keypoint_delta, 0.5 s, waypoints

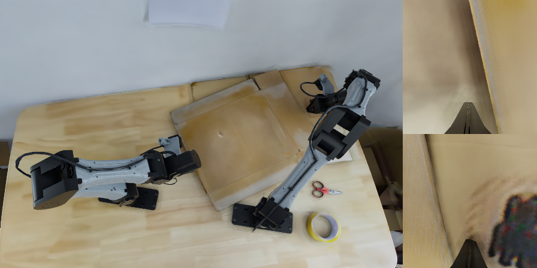R 414 935 467, -44 88 17, 89 41 20, 0. L -58 937 257, 25 88 40, 92 -35 18, 0. Camera 970, 0 93 36, 100 0 0

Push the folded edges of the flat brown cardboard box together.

R516519510478485497474487503 L501516497488486530492490522
